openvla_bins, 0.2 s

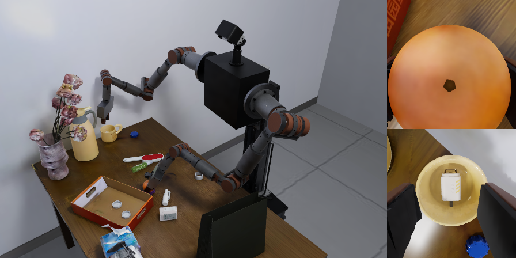R -556 -56 2139, -19 79 59, 20 -55 81, 41. L -233 298 1796, -49 66 57, 20 -55 81, 61. Base. Head 0 50. Camera 1307, 0 -83 -56

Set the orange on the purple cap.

128 128 128 128 128 128 144 128 129 129 128 128 128 198 128 128 128 128 128
